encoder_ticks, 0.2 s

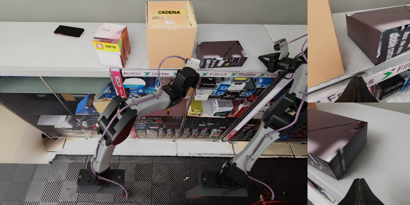R joints -37 129 130 -52 -60 -46, 512 -476 72, 77 51 -39, 55 -84 -2, 0. L joints -49 119 92 13 -25 -6, 456 -137 41, 89 -39 -22, -40 -91 -1, 0. Camera -116 37 643, 54 1 -84, 2 -100 0
1631,3512,3528,1453,1366,1529,0,1487,3402,3099,2190,1769,1984,0

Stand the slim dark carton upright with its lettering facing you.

1626,3552,3577,1424,1328,1518,0,1482,3431,3134,2223,1766,2001,0
